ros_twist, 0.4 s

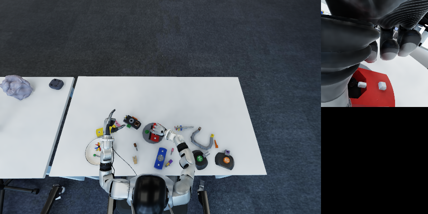R 377 5 50, 2 19 -98, 24 95 18, 60, tips -36 59 134, -33 135 130, -32 75 77, -47 78 73, -57 81 60. L 351 219 278, 59 -81 3, 68 51 52, 85, tips 4 49 135, 0 152 125, 14 81 76, 29 84 75, 42 84 66. Camera -6 -28 1121, 48 2 -88, 8 -100 2

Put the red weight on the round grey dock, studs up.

right_twist: {linear: {x: 0.027, y: 0.002, z: 0.049}, angular: {x: 0.01, y: -0.35, z: -0.09}}
right_gripper: {position: 0.069}
right_thumb: {thumb_x: 0.003, thumb_y: -0.009, thumb_z: 0.002}
right_index: {index_x: 0.003, index_y: 0.009, index_z: -0.001}
right_middle: {middle_x: 0.000, middle_y: 0.000, middle_z: 0.000}
right_ring: {ring_x: 0.000, ring_y: 0.000, ring_z: 0.000}
right_little: {little_x: 0.000, little_y: 0.000, little_z: 0.000}
left_twist: {linear: {x: 0.000, y: 0.000, z: 0.000}, angular: {x: 0.00, y: 0.00, z: 0.00}}
left_gripper: {position: 0.085}
left_thumb: {thumb_x: 0.000, thumb_y: 0.000, thumb_z: 0.000}
left_index: {index_x: 0.000, index_y: 0.000, index_z: 0.000}
left_middle: {middle_x: 0.000, middle_y: 0.000, middle_z: 0.000}
left_ring: {ring_x: 0.000, ring_y: 0.000, ring_z: 0.000}
left_little: {little_x: 0.000, little_y: 0.000, little_z: 0.000}
